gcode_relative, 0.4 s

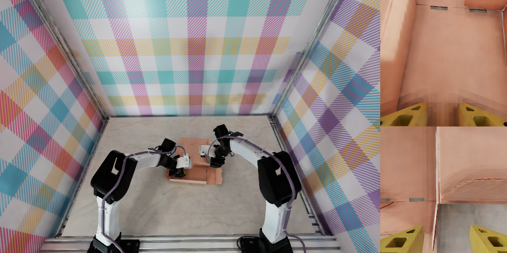R 375 -119 64, 10 33 -94, 99 -10 8, 39. L 341 21 15, -1 -65 -76, -100 3 -1, 24. Camera -56 -8 860, 64 0 -77, -1 -100 -1

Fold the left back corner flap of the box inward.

T1 G91 G1 X-0.3 Y0.0 Z-2.4 A0.2 B-0.1 C0.0 S39.6
T2 G91 G1 X0.0 Y0.6 Z0.0 A0.0 B0.0 C-0.1 S23.8
